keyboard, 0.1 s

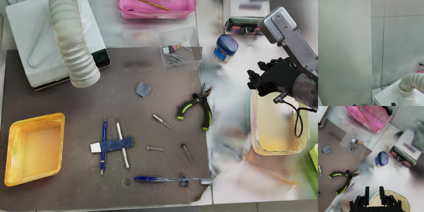R 239 665 259, -28 81 51, 78 -12 61, 21. L -366 617 291, 19 29 94, 98 0 -20, 71. Camera 856, 6 96 26, 100 -6 0

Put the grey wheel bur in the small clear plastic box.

R> a7 f4 s5 k1 q2 l1 x1
